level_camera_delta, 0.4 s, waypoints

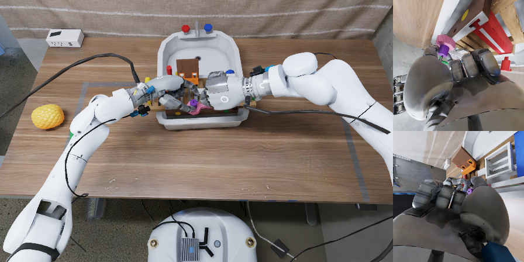R 36 636 469, -30 51 80, 94 4 33, 14, tips -45 -150 231, -44 -170 231, -20 -142 134, 1 -143 131, 21 -149 123. L -14 694 453, 59 79 -18, 30 -1 95, 20, tips -63 151 218, -63 180 219, -32 149 122, -11 150 120, 9 156 112. Camera 845, -1 89 46, 100 1 0

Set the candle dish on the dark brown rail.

R500508500500500500486t500500500i500500500m500500500 L500500500500500501480t500500500i500500500r500500500
